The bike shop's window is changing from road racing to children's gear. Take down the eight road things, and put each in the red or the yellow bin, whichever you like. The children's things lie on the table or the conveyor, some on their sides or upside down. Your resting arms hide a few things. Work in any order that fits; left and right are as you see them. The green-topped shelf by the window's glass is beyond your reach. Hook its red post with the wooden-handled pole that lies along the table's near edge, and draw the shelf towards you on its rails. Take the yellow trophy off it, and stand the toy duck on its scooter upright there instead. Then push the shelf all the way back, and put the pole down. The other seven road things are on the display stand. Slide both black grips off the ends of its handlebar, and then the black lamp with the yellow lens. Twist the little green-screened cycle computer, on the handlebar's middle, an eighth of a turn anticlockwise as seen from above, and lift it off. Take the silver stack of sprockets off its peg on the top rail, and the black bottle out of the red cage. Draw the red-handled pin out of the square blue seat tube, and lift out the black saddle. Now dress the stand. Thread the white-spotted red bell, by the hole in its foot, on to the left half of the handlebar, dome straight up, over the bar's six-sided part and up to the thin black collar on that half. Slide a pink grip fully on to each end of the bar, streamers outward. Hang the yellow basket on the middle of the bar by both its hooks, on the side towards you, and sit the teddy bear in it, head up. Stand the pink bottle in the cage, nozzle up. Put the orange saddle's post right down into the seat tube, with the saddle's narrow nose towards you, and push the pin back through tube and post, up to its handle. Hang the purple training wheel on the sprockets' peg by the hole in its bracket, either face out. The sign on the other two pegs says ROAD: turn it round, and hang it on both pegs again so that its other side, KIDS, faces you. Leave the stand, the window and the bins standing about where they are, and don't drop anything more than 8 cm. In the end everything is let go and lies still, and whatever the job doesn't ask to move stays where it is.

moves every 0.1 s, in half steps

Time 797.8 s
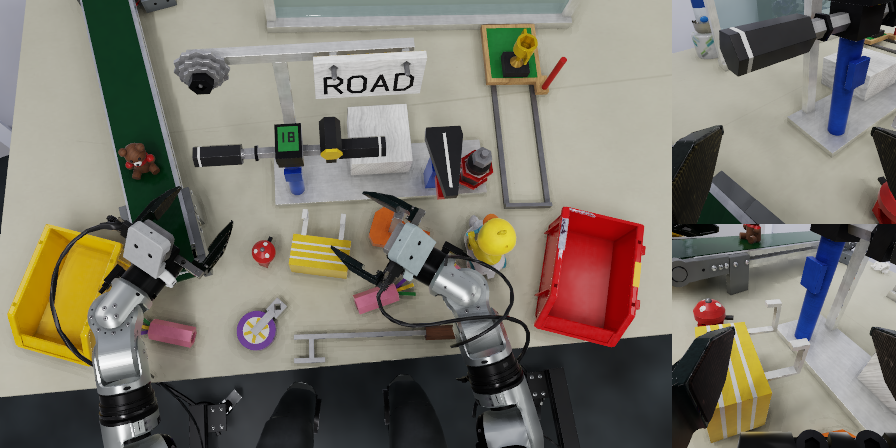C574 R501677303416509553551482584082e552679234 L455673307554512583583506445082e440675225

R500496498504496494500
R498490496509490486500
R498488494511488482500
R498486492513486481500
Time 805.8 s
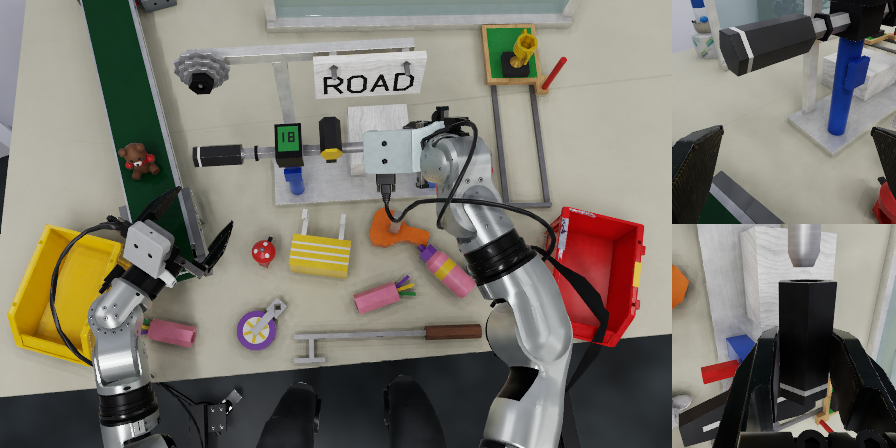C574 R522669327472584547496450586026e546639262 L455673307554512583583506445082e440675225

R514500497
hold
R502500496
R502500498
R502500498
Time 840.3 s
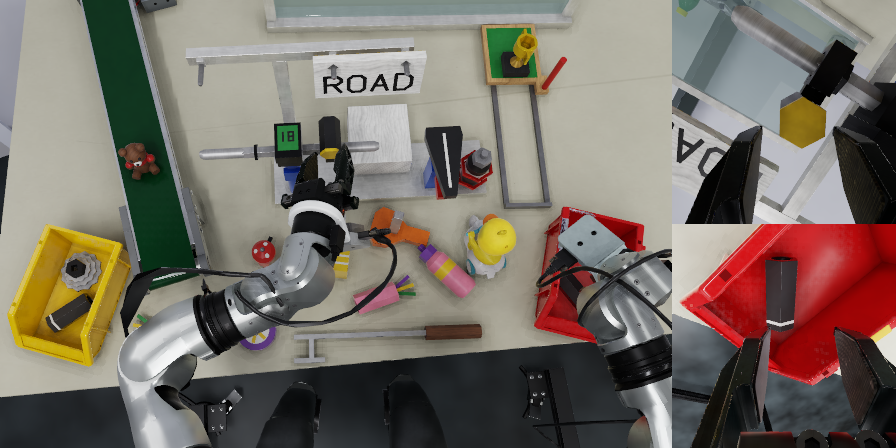C574 R585682281513597519578478559038e576634234 L496656320515532594414550497039e449651256

L499510514
L501508514
L503508516
L503510516
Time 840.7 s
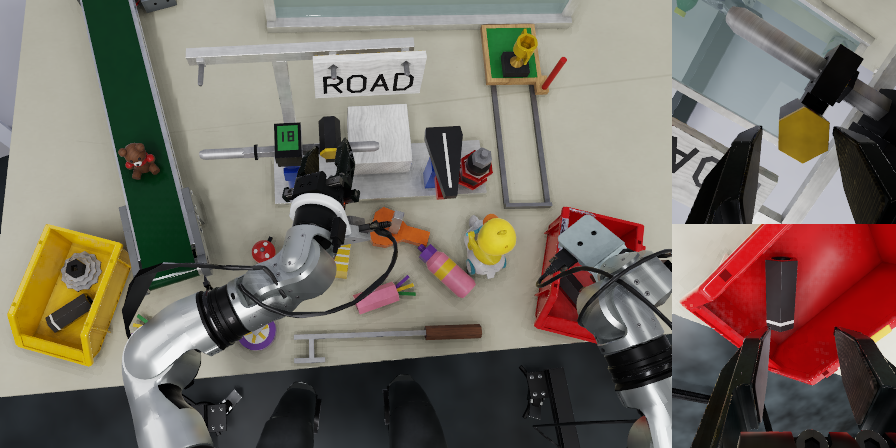C574 R585682281513597519578478559038e576634234 L497657322515531594414550497039e450651257

L502508510
L500506506498500502475
L500502502498502502475
L500502500498502502485
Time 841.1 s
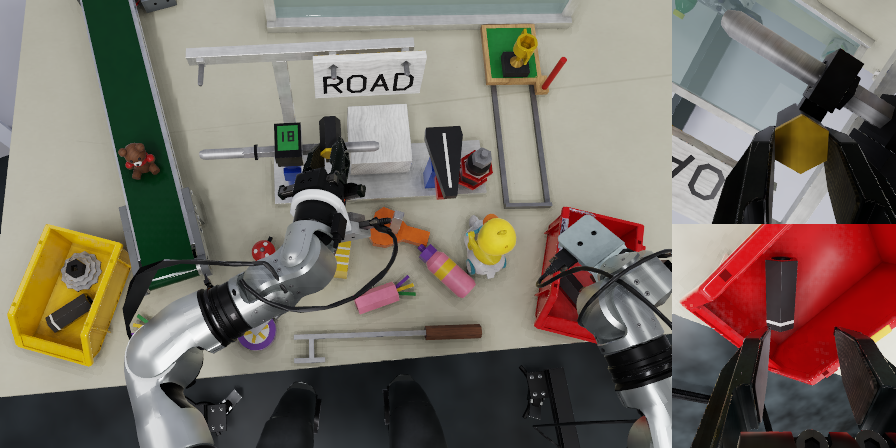C574 R585682281513597519578478559038e576634234 L497658323515532593413550497024e451651257

L500502500500500502491
L498502500500500502491
L498502500500500502491
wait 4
L516502501
L532502501
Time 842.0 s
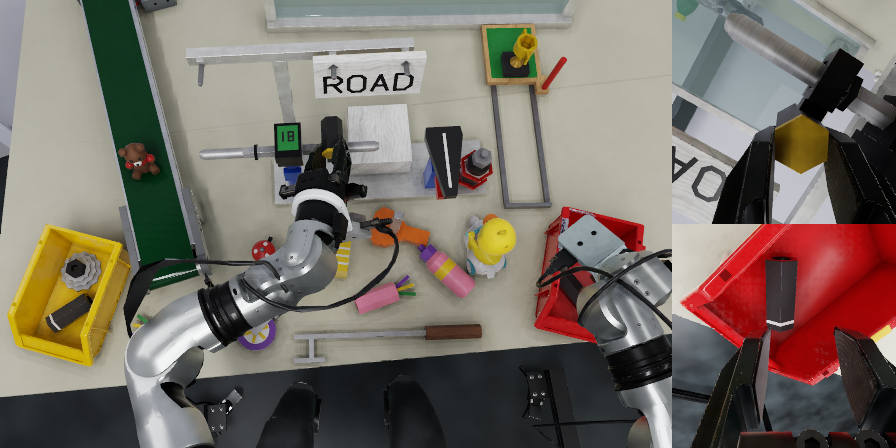C574 R585682281513597519578478559038e576634234 L498658323515533593413550497024e452651258

L546502502
L550502502
L548500504
L550500502
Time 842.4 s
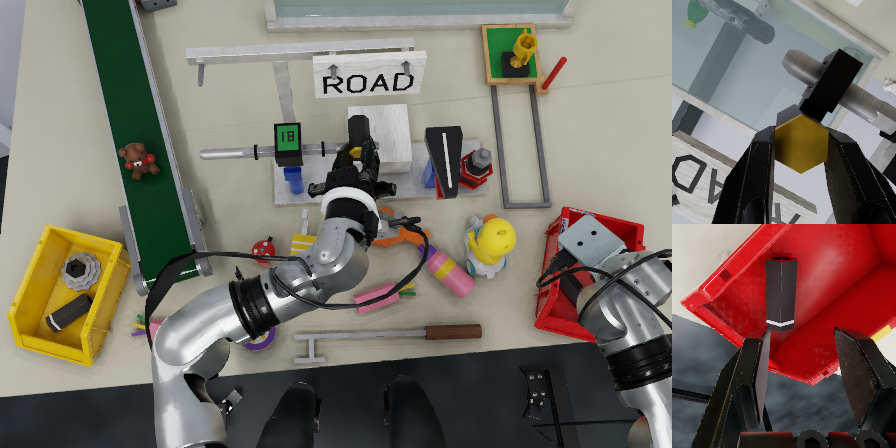C574 R585682281513597519578478559038e576634234 L507658324516533593413550497024e459651260

L548500504
L550502504
L546500504
L542500504
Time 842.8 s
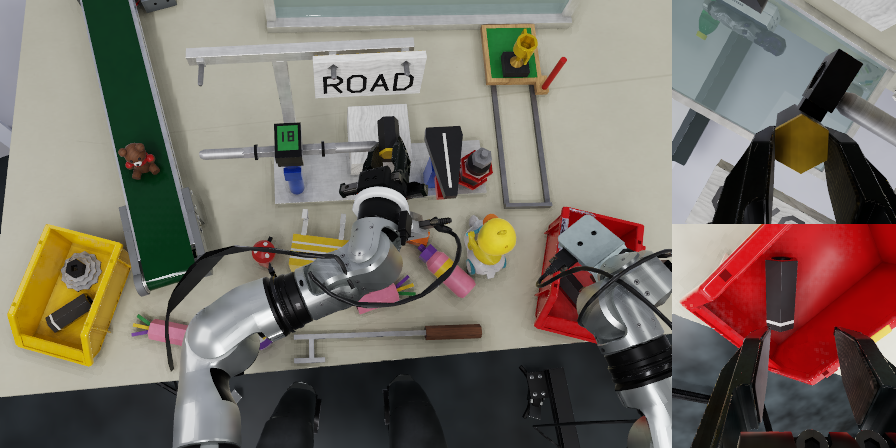C574 R585682281513597519578478559038e576634234 L516659324516534592413549497024e467650261

L524494505
L510492504
L500492504
L504490502
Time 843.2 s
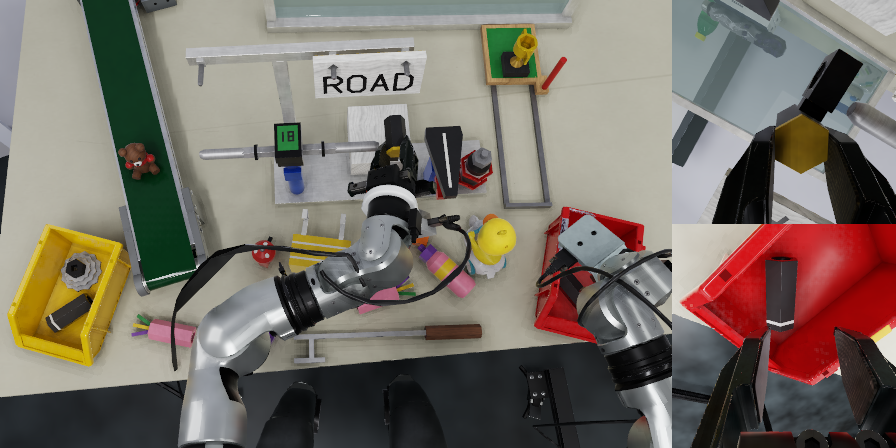C574 R585682281513597519578478559038e576634234 L517659324515535593413549496024e470650262

L504490500
L504490500
L504492500
L504494500
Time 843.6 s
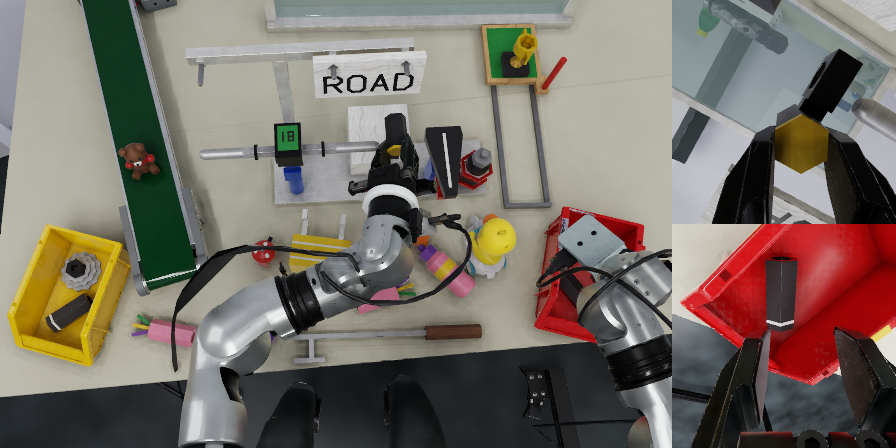C574 R585682281513597519578478559038e576634234 L518658324515533593413549496024e470650262

L502498500
L502500500
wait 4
L500498490493500488490
L501496482485502477490
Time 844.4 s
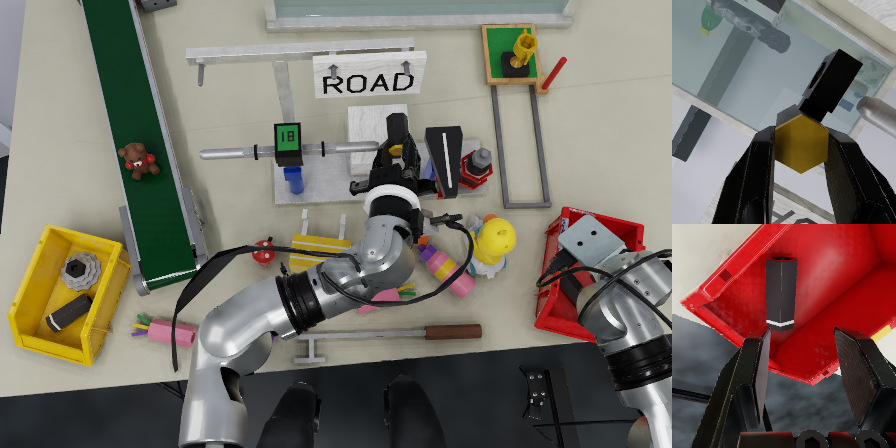C574 R585682281513597519578478559038e576634234 L518657324516533593414552496024e470650262

L501494474477504467490
L497494474474504463490
L497496470472504461490
L497494468472504461490
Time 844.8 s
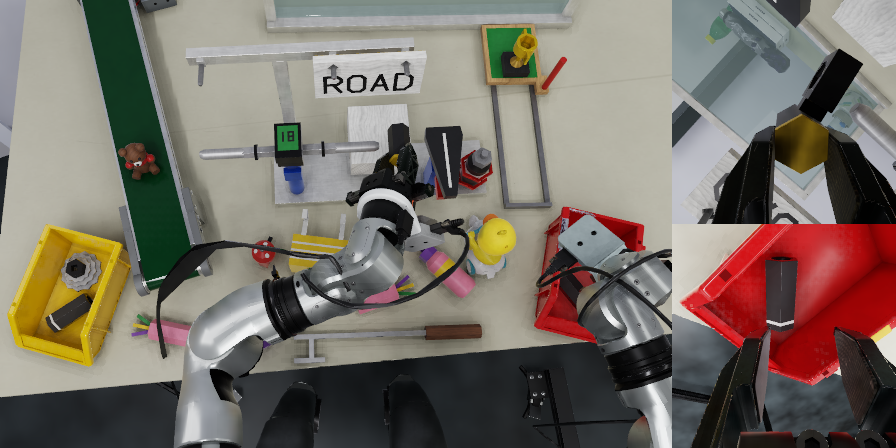C574 R585682281513597519578478559038e576634234 L518656319526541587427567490024e467652261

L493498468470504461490
L491496468470506461490
L483502467468504462490
L479502467468504464490
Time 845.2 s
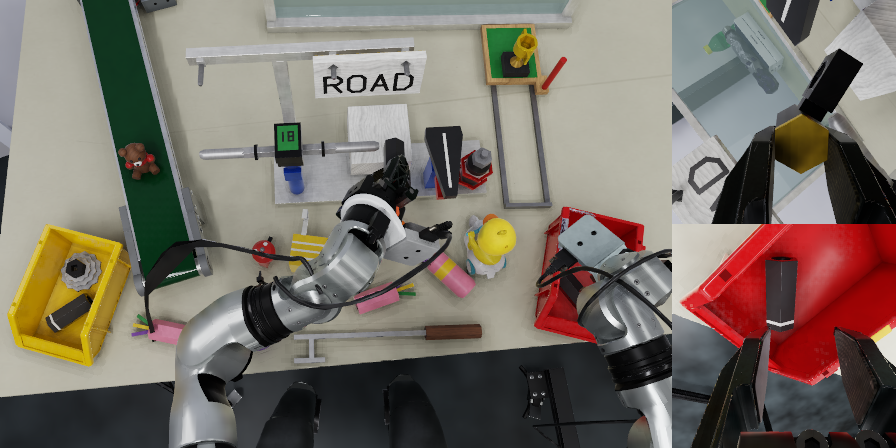C574 R585682281513597519578478559038e576634234 L516656314537548579442579479024e462655259

L472508465464504464490
L466508464464504464490
L452514462462502462490
L442516461460500462490
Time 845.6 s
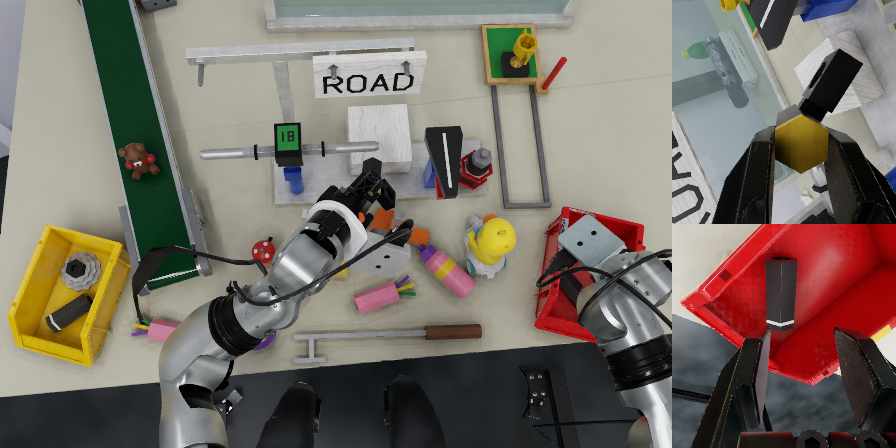C574 R585682281513597519578478559038e576634234 L508659309547556569459582460024e455659256

L420520458460496462490
L408520458462492462490
L392520461469488467490
L383512469479482469490
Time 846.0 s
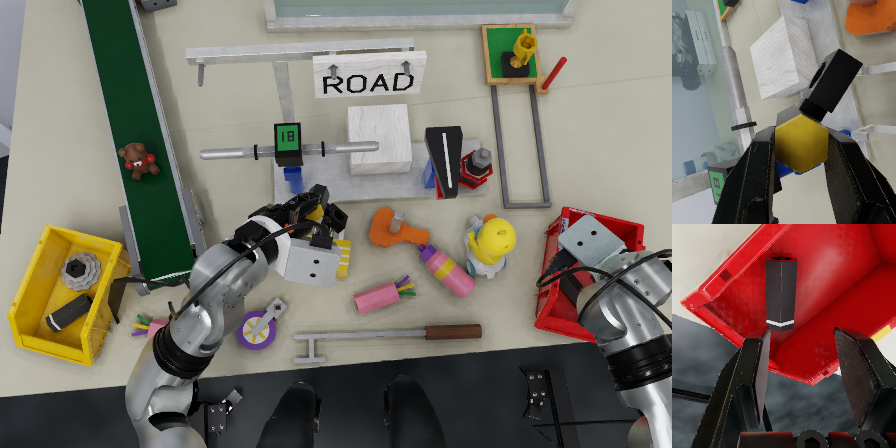C574 R585682281513597519578478559038e576634234 L489664304552560561481577440024e444665246

L375504474491476476490
L373502478497474480490
L367496480505468486490e448500418
L361494482508466490490e454496418
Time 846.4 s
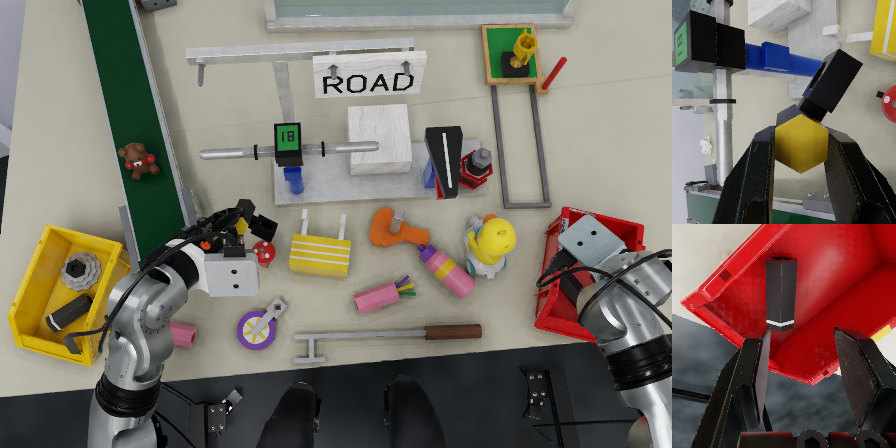C574 R585682281513597519578478559038e576634234 L465666300545557569501576436024e435667232

L357494477508462494490
L359492478510462496490
L355492473510460502490
L353494469510460506490
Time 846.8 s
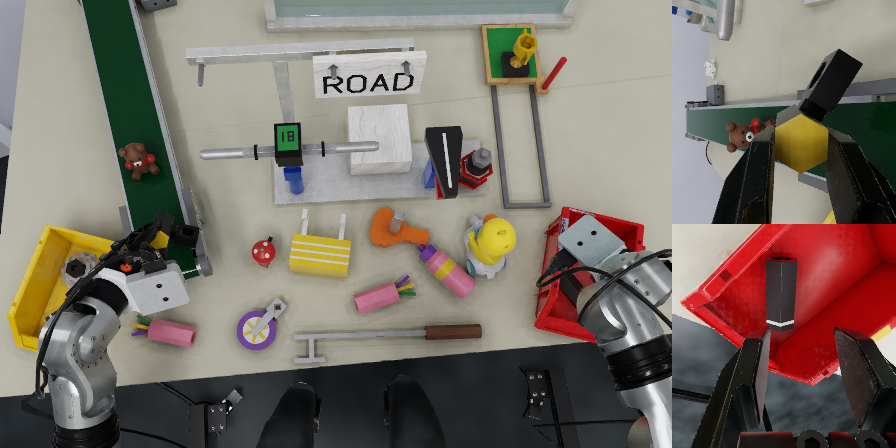C574 R585682281513597519578478559038e576634234 L439667296526554580518579441024e431666220

L356498463508460510490
L358498459505462512490
L366506454499466516490
L374512448495470516490
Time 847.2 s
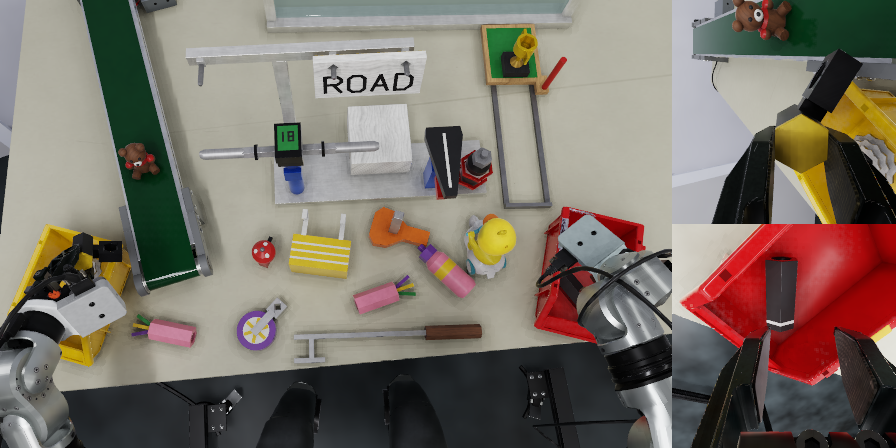C574 R585682281513597519578478559038e576634234 L415669289504554584526581447024e429665212

L400524447489478516490
L420532448485486515490
L456544466487494511490
L479552483494500506490
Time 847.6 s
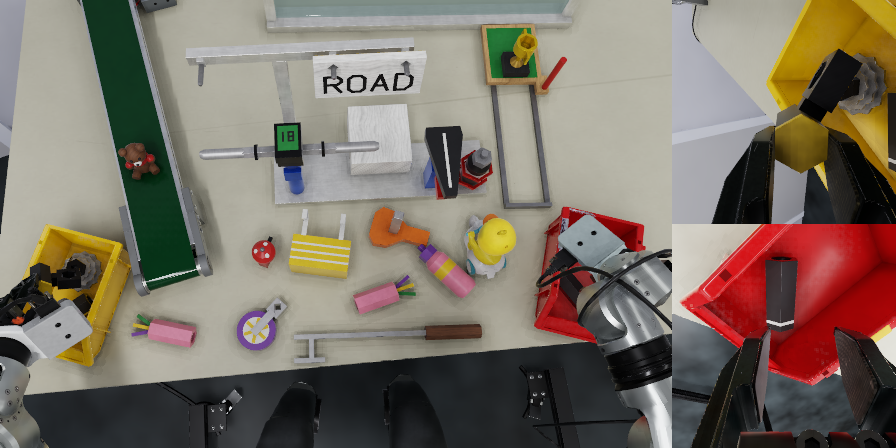C574 R585682281513597519578478559038e576634234 L402675282492558581526579445024e429664208

L496554494
L502560494
L504548494
L504540496
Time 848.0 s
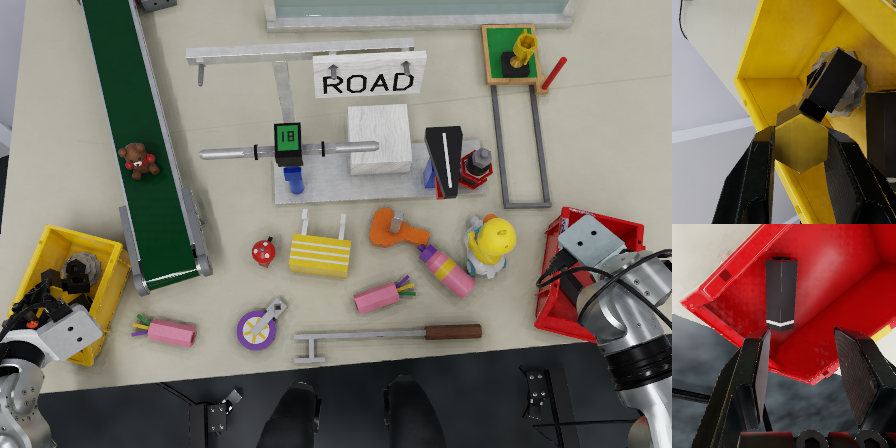C574 R585682281513597519578478559038e576634234 L402684282492559581525579445024e431666208

L504532494
L504532494
L504520496
L502512494
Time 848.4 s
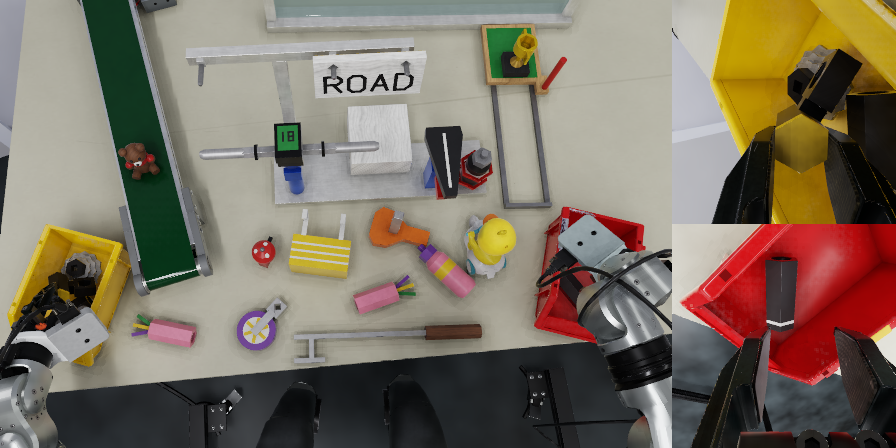C574 R585682281513597519578478559038e576634234 L402688282492559580525579444024e431667208

L504502496
L504500496
L504500496
L504500496
L504500496
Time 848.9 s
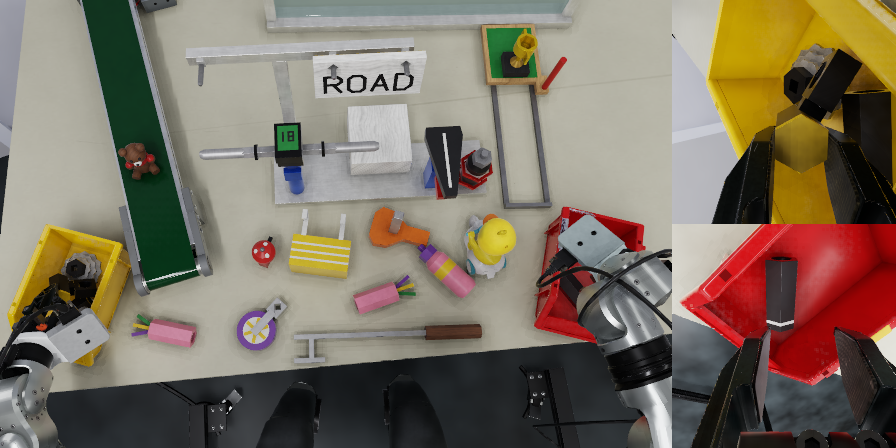C574 R585682281513597519578478559038e576634234 L402689281492560580525579443024e431667208

L504498498
hold
hold
hold
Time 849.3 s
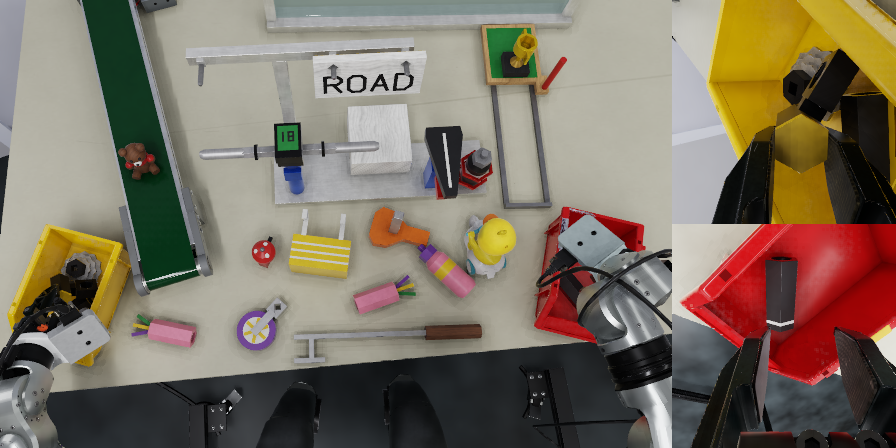C574 R585682281513597519578478559038e576634234 L402688281492560580524579443024e431667207

L500500500500500502514
L498500500500500502514
L498500500498500500510
L498504498
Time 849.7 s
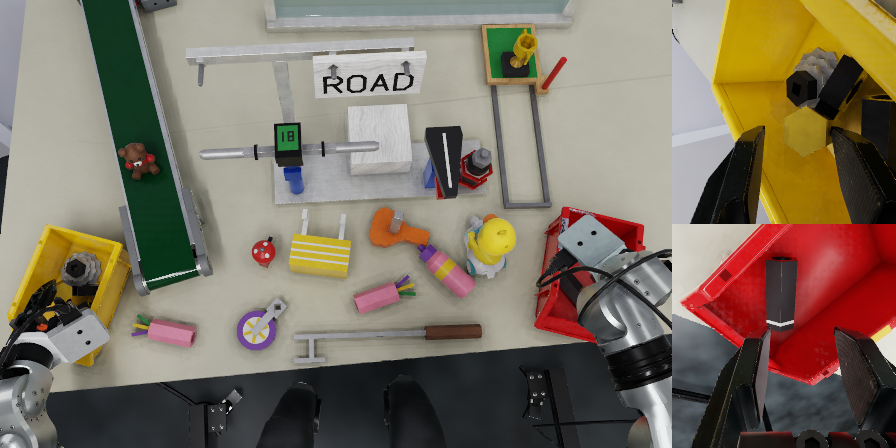C574 R585682281513597519578478559038e576634234 L402688281492559580523579443036e431667207

L498504498
hold
hold
hold
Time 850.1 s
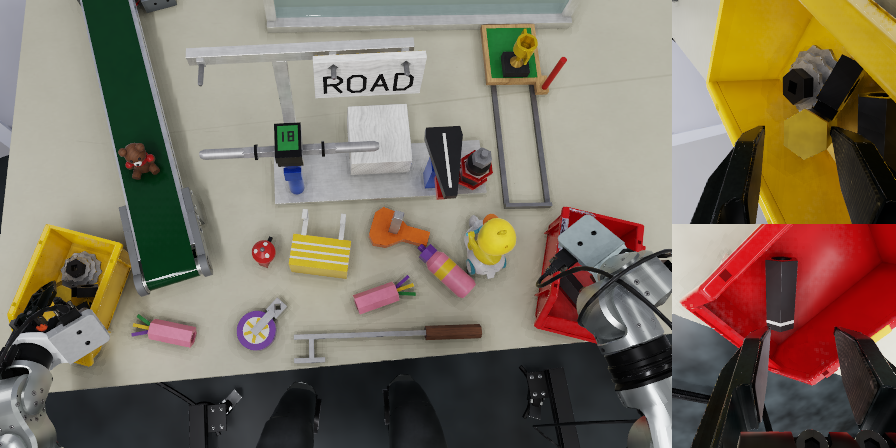C574 R585682281513597519578478559038e576634234 L402688281492560580524579443036e431667207

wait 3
L500482500
L500462498
L500438500
L498428498
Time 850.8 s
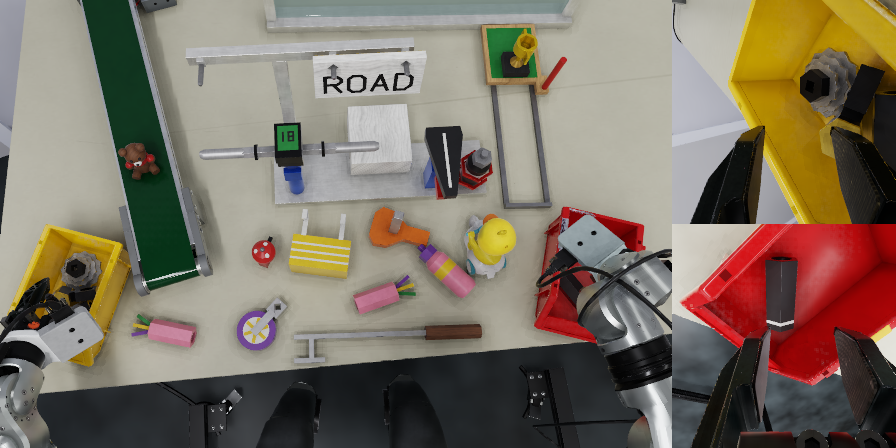C574 R585682281513597519578478559038e576634234 L402682281493561579524578442036e430665208

L498436498
L498444498
L498466498
L498480498
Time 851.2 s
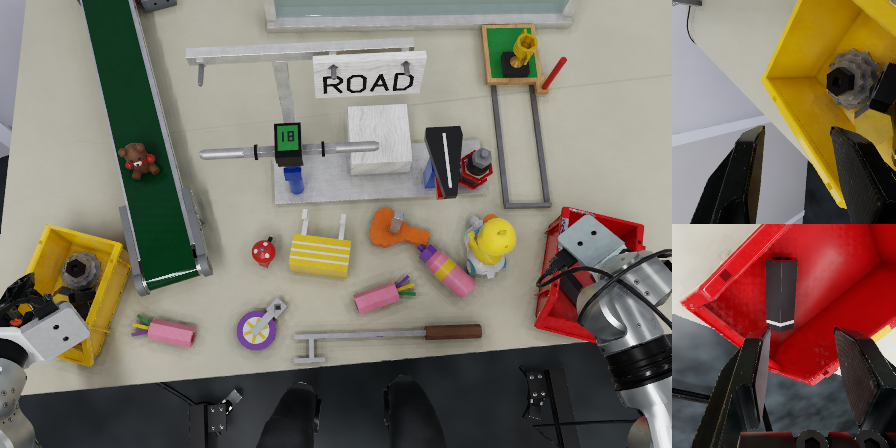C574 R585682281513597519578478559038e576634234 L402674281493561579524578442036e428662208

L498492498
L498494500
L498496500
L498496500
L498496500
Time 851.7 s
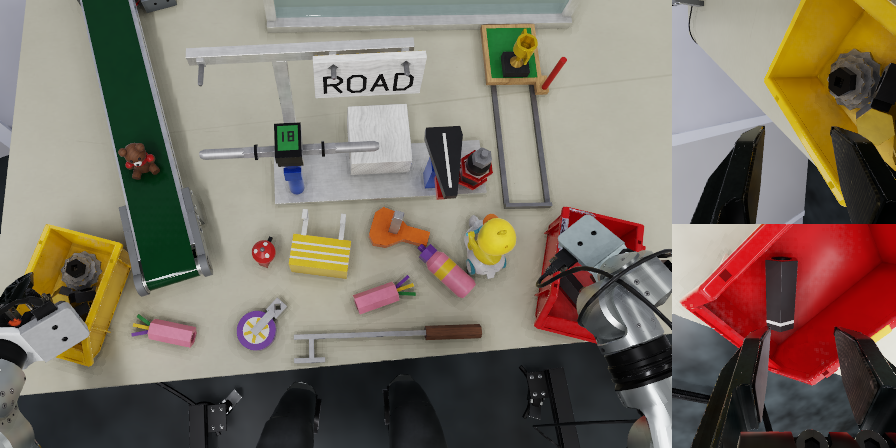C574 R585682281513597519578478559038e576634234 L402674281493560580525578443036e428662208

Re496472500
Re492454500
R502506490
R509526476490504502500
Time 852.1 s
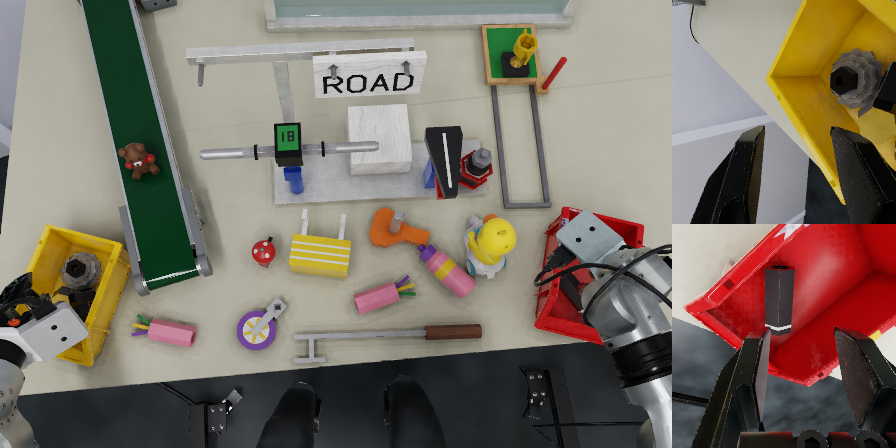C574 R584681281513597519577478560038e575629234 L402673281493560580524579443037e428662208

R509514486
R504496502
R502494504
R502496502
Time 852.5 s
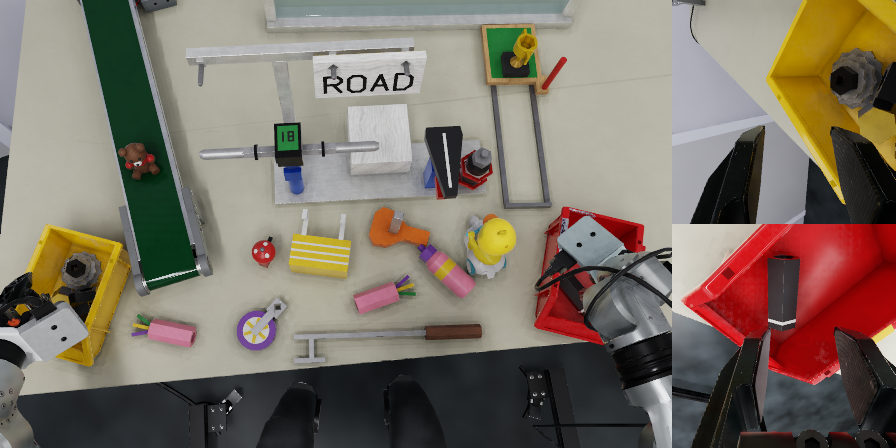C574 R585682280513597518578478559038e575629234 L402673281493560580524579443037e428662208

hold
hold
hold
hold
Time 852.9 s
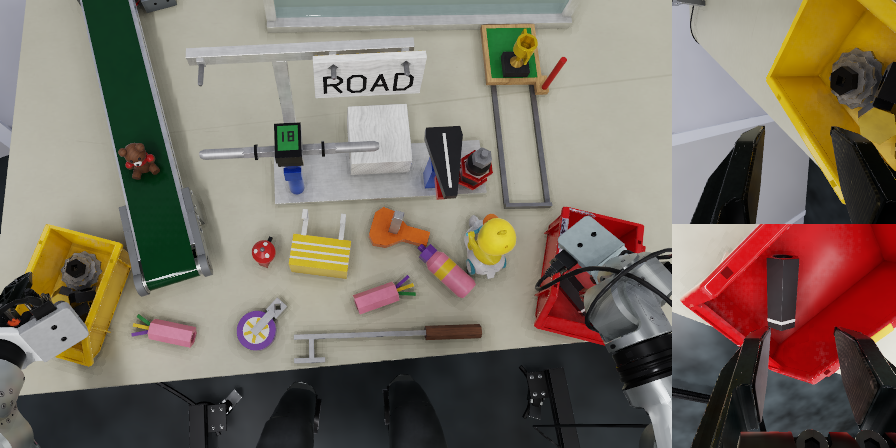C574 R585682280513597519578478559038e575629233 L402673281493560580524579443037e428662208

R488482509508498504500
R473466517514496509500
R445452530521486515500
R422450539525478519500
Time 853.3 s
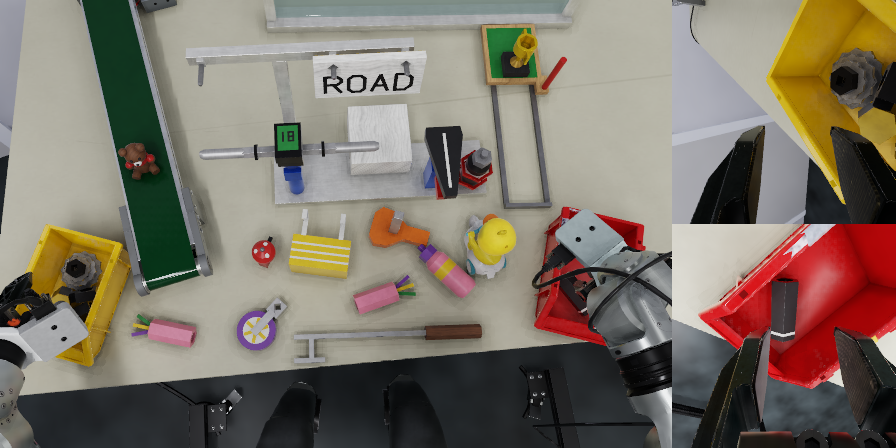C574 R579676284507596528576477560038e575627233 L402673281493560580524579443037e428662208

R396454545527468521500
R378458550529462523500
R370468550529460521506
R368476550529458519506
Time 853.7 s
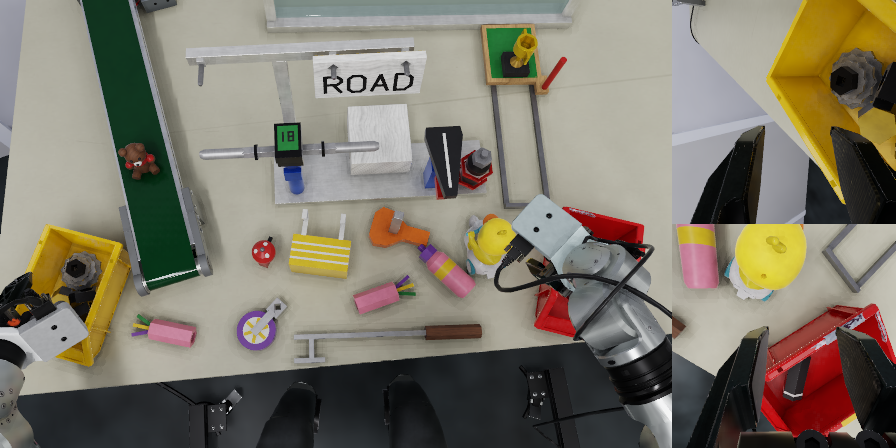C574 R560670292488590543566475571042e574627234 L402673281493560580524579443037e428662208

R370482550533462516507
R369484552535466514505
R365488552539472518508
R365486554543478520506
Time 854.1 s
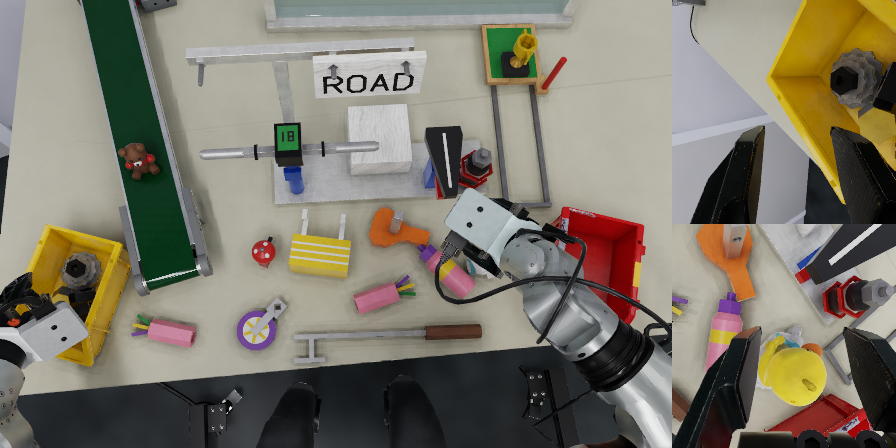C574 R539669301472577557554464576050e571631241 L402673281493560580524579443037e428662208

R364484550543486524508
R368480544543492528506
R374476536541500534505
R380474531538506538500
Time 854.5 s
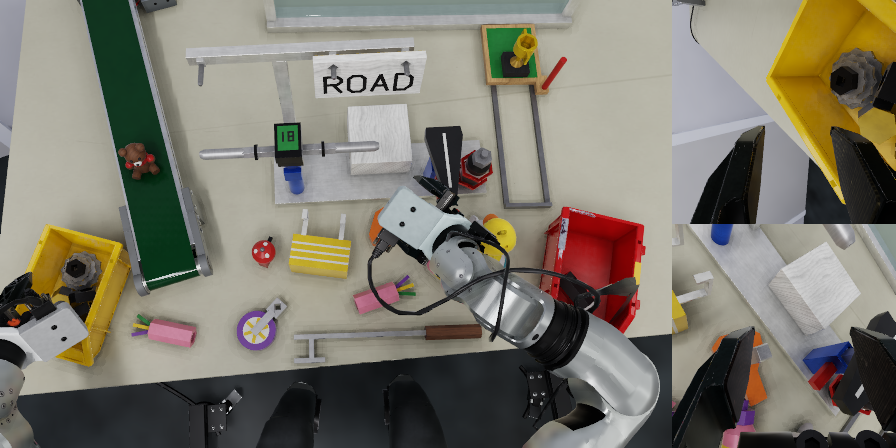C574 R516668308459556572558455568058e565641250 L402673281493560580524579443037e428662208

R391470525532514542500
R395468519530518545500
R409466516524526549500
R417466512520528551500
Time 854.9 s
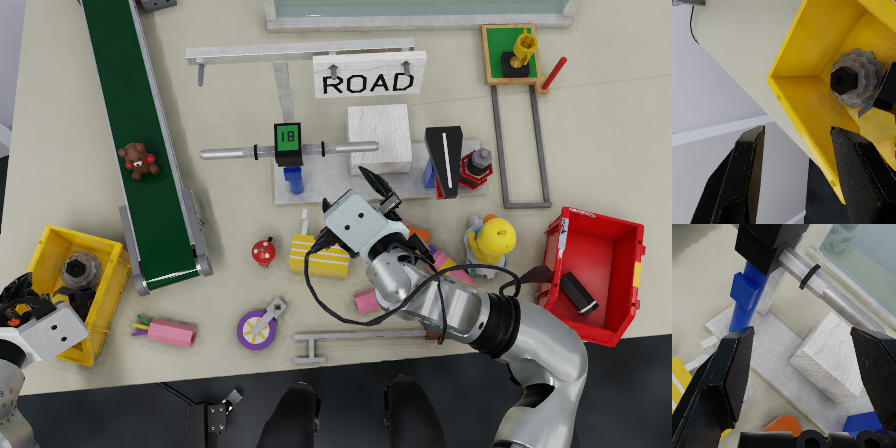C574 R498664311456533584576463554058e553652256 L402673281493560580524579443037e428662208

R435468511512532549500
R444470509508530546500
R459472512506532542500
R465474510504532540500
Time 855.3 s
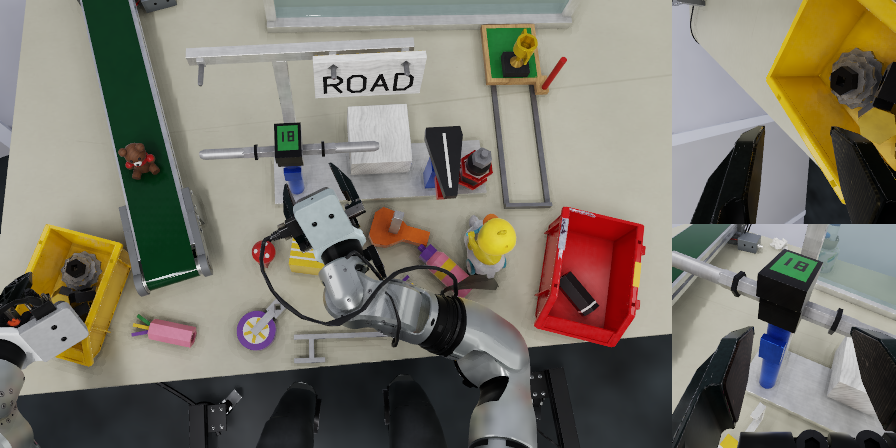C574 R488661313466519592592484537058e541659258 L402673281493560580524579443037e428662208

R470478507502528536500
R478480507503526532500
R484486503503516520500
R488488499504506510500
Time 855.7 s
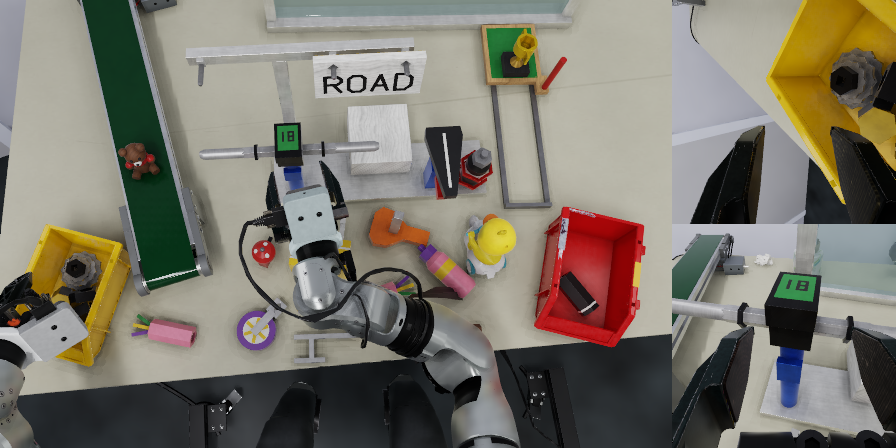C574 R485659315478515596597498523058e533662257 L402673281493560580524579443037e428662208

R492490498
R488490493
R488488493504496504500
R486488493504496504500
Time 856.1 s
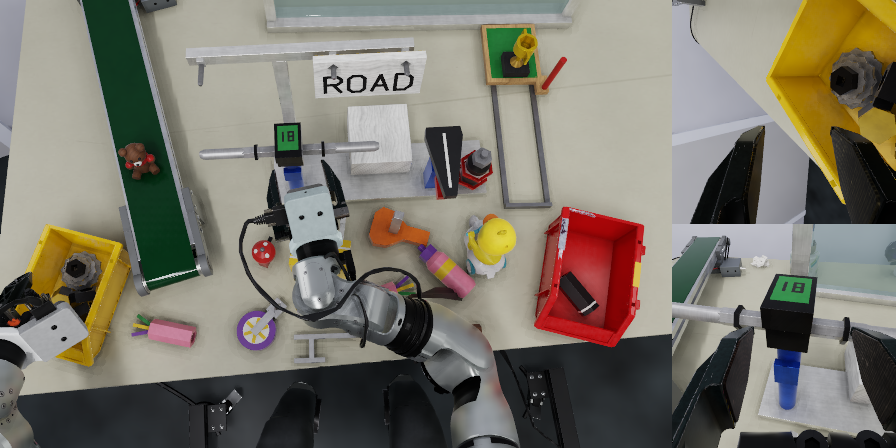C574 R485659315479514597598499522058e533662257 L402673281493560580524579443037e428662208

R488490493
R494494496
R496496498
hold
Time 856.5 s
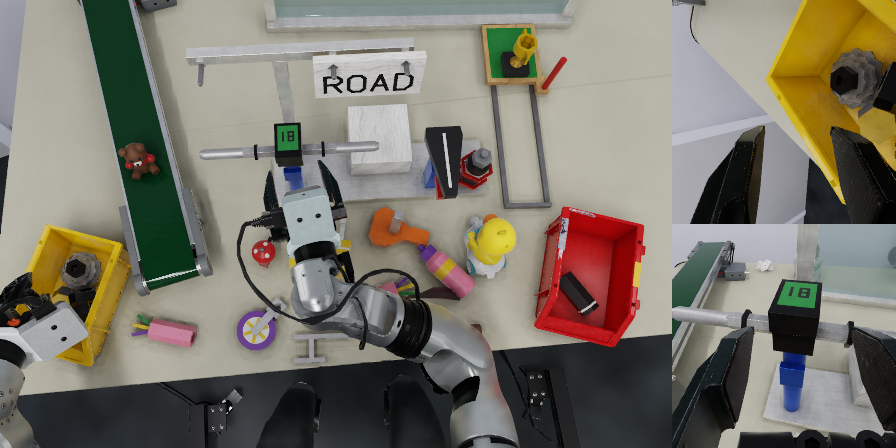C574 R484658314477513597597499523058e533662257 L402673281493560580524579443037e428662208

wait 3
R495502516
R493504528
R495504526
R497504524498502502500
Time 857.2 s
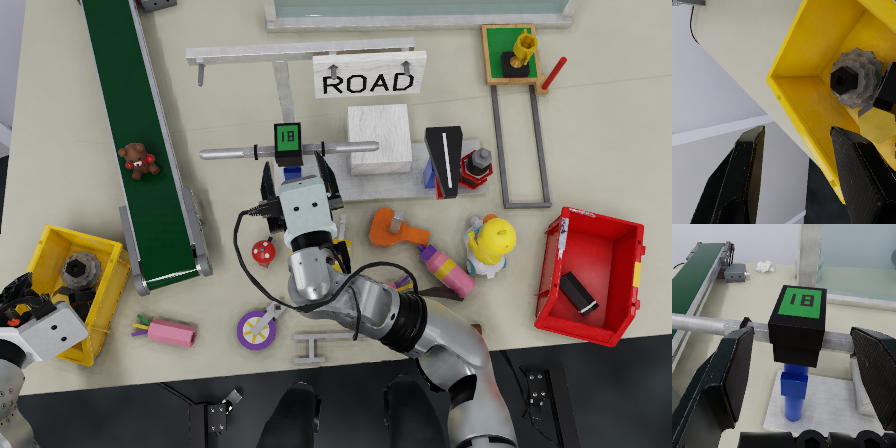C574 R483659318477513596597500523058e531661258 L402673281493560580524579443037e428662208

R495502522
R495502522
R499502516
R497500514
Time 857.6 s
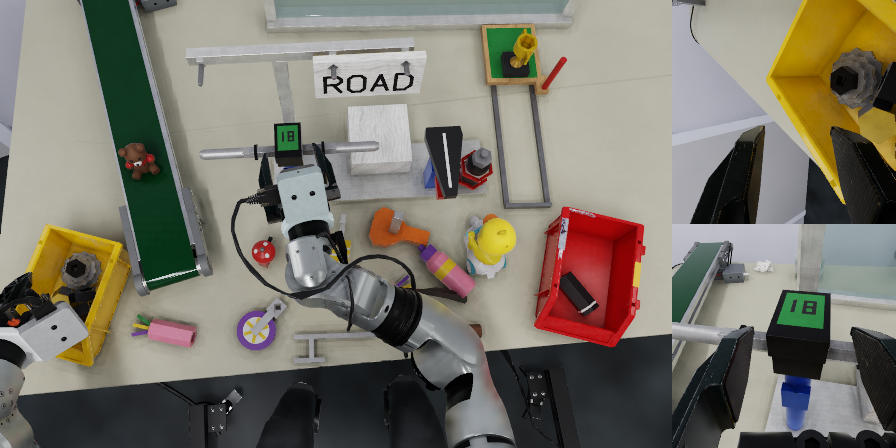C574 R483659321478514596597501522058e530660258 L402673281493560580524579443037e428662208

R497498514
R497500518
R497500518
R497500512
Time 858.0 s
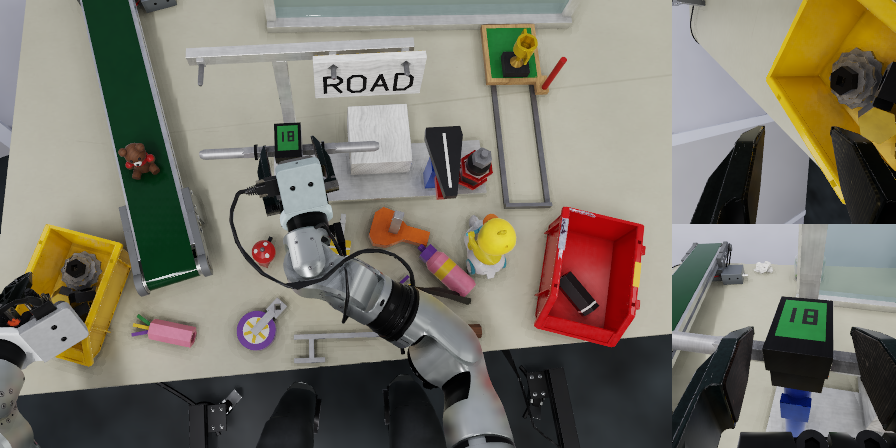C574 R482660324478514596597501522058e529659259 L402673281493560580524579443037e428662208

R498498506502500500466
R500498502502500500466
R498496500502500498479
R498498500500500498491
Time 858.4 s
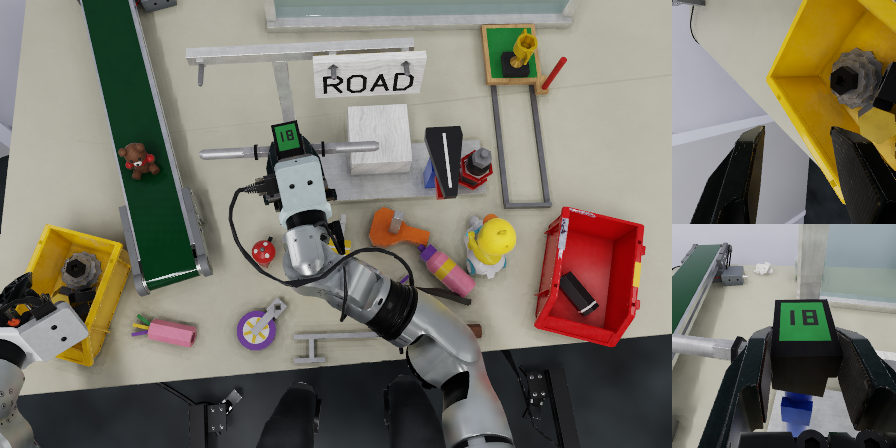C574 R482660324478514597597501522034e529659259 L402673281493560580524579443037e428662208

R500498500500500498491
R498498498500500500491
hold
hold
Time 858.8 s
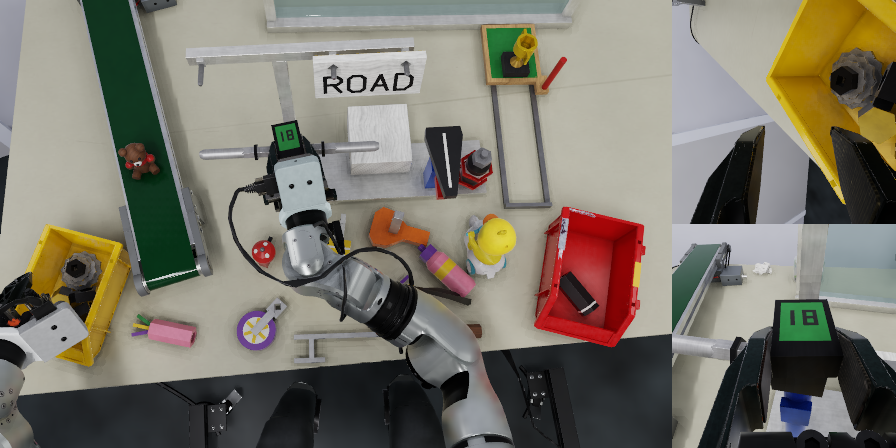C574 R482659324478514597598501522034e529659259 L402673281493560580524579443037e428662208

hold
hold
R498500500500486500490
R498500500500474500490
R496498498500462500490
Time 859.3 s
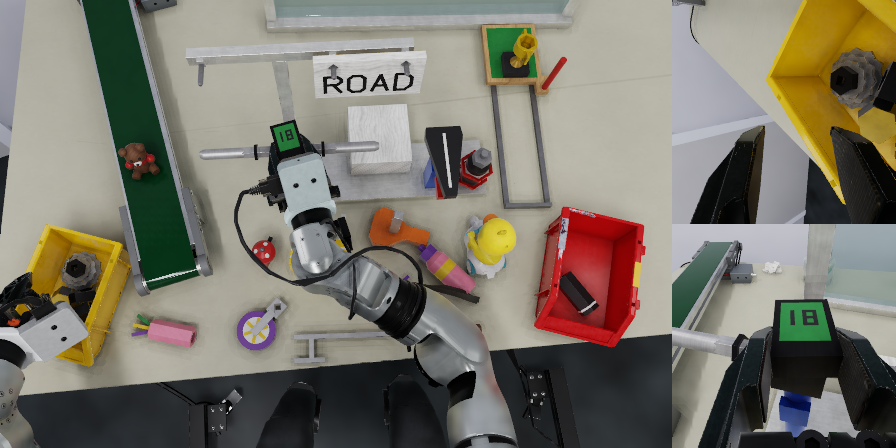C574 R482659324469514594595500531034e532658259 L402673281493560580524579443037e428662208

R500498498500460502490
R500498498500458502490
R498498498500458502490
R498498498500458502490
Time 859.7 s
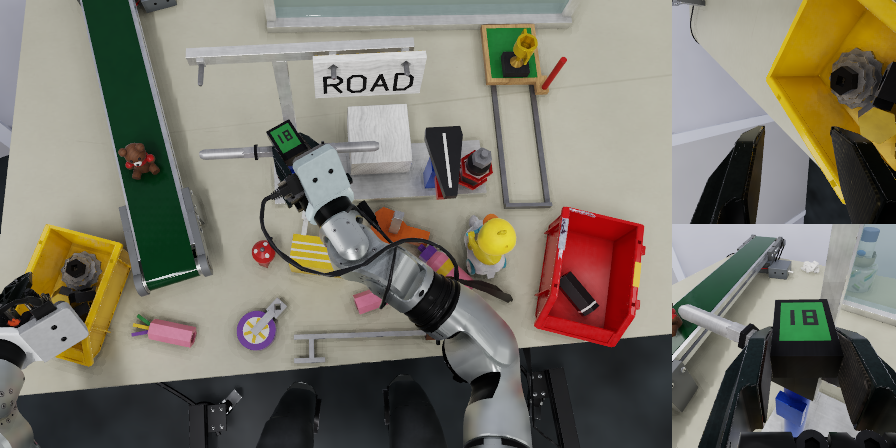C574 R481659324447514583584499554034e539657259 L402673281493560580524579443037e428662208

R500498500500458504490
R502498502500460504490
R504498502500460502490
R502490500500468500490
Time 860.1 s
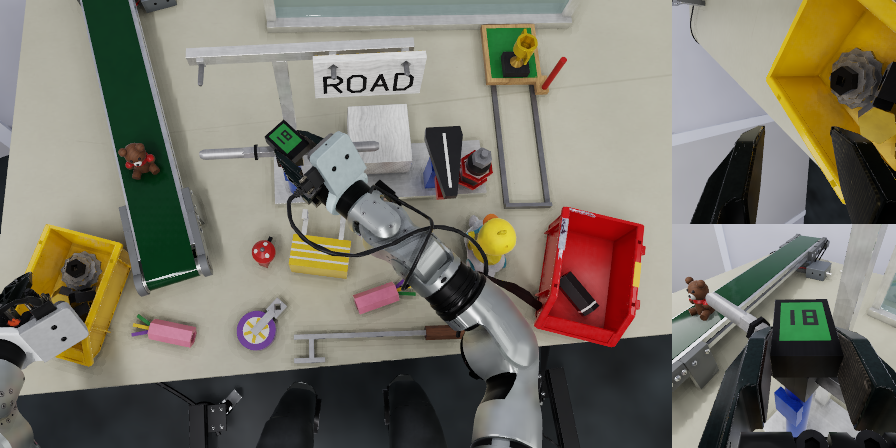C574 R481660324428515568569501573034e544654259 L402673281493560580524579443037e428662208

R504480502502474500490
R504464502502486502490
R504452502502494504490
R502462500
